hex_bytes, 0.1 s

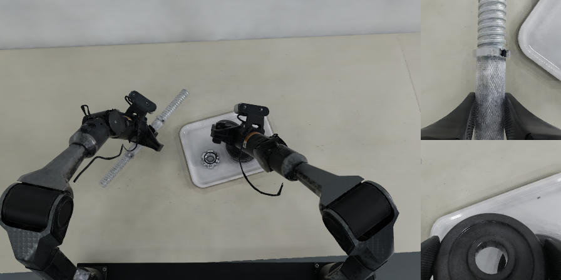R 48 900 375, -36 75 55, 91 41 3, 93. L -178 908 376, 29 91 30, 77 -4 -64, 24. Camera 982, -1 93 36, 100 1 0

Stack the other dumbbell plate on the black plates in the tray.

7D98307BB85888365478F81F80B82384C7E675AFFF
